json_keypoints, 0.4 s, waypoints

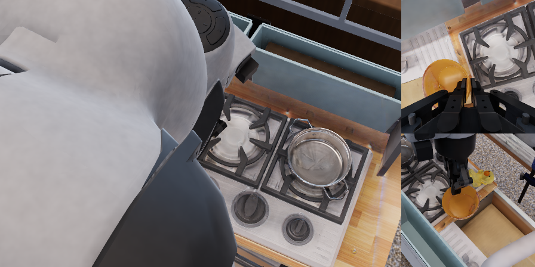R 344 24 86, 16 12 -98, -33 -93 -17, 7. Camera -10 -157 859, 39 18 -90, 41 -91 0
{"arm": {"points": [324.7, 10.2, 203.7, 348.7, 36.8, 88.4, 339.9, 12.1, 83.9]}}

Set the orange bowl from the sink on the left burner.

{"arm": {"points": [333.1, -66.8, 207.7, 359.0, -37.9, 93.7, 352.5, -56.4, 89.3]}}
